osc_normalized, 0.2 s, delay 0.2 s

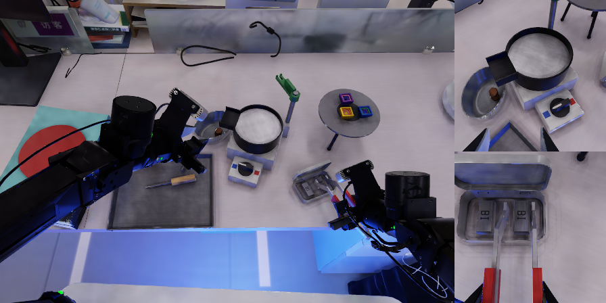R 268 -244 64, 54 25 -80, 43 -90 1, 36. L 345 82 193, 61 -55 -57, -67 -75 0, 37. Camera -2 9 722, 51 2 -86, 4 -100 0

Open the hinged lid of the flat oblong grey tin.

[-0.004, 0.000, -0.004, 0.000, 0.000, 0.000, 0.25, 0.000, 0.005, 0.013, -0.001, -0.008, 0.008, 0.17]
